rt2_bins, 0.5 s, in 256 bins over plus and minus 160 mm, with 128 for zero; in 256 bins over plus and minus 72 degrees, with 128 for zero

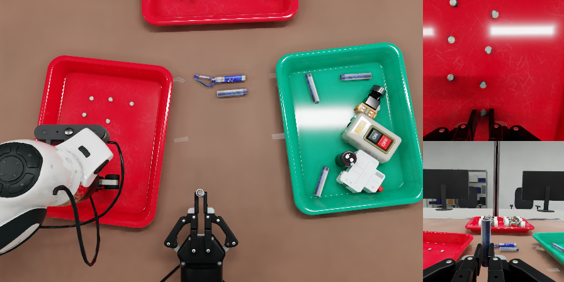R 308 15 109, 100 -1 -1, -1 -100 0, 12. L 342 233 19, 0 0 -100, -2 -100 0, 20. Camera 307 -18 865, 14 2 -99, -2 -100 -2

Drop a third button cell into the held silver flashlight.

0 128 128 128 128 128 128 254 128 128 128 128 128 128 199
